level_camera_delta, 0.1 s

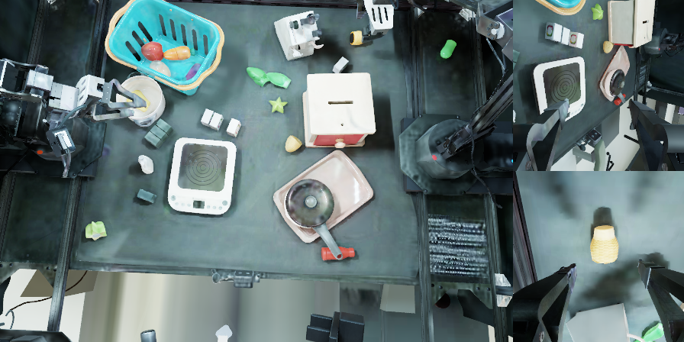R 273 877 577, 1 100 0, 7 0 -100, 62. L -242 708 286, 79 61 -5, 61 -79 -5, 62. Camera 942, 0 98 22, 100 0 0

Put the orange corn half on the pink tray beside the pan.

R500524501499500500500 L500500500500500500500
